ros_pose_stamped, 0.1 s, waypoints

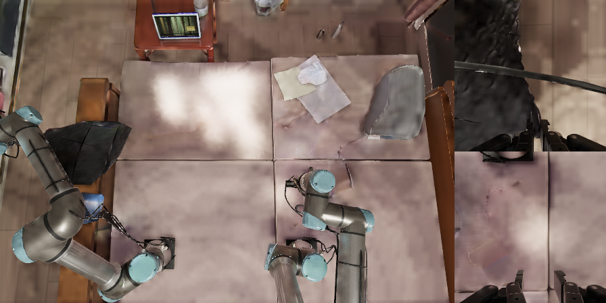R 350 -296 253, 0 0 -100, 0 100 0, 40. L 573 880 216, -2 -10 -99, 0 99 -10, 11. Camera 309 24 1387, 16 -1 -99, 0 -100 1
right_pose: {position: {x: 0.3504, y: -0.2960, z: 0.2530}, orientation: {x: 0.000, y: -1.000, z: 0.001, w: 0.001}}
right_gripper: {position: 0.0402}
left_pose: {position: {x: 0.5728, y: 0.8805, z: 0.2160}, orientation: {x: -0.002, y: -0.999, z: 0.052, w: 0.009}}
left_gripper: {position: 0.0110}

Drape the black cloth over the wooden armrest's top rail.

right_pose: {position: {x: 0.3504, y: -0.2962, z: 0.2528}, orientation: {x: 0.000, y: -1.000, z: 0.001, w: 0.000}}
right_gripper: {position: 0.0396}
left_pose: {position: {x: 0.5730, y: 0.8865, z: 0.2084}, orientation: {x: 0.000, y: -0.998, z: 0.069, w: 0.001}}
left_gripper: {position: 0.0000}
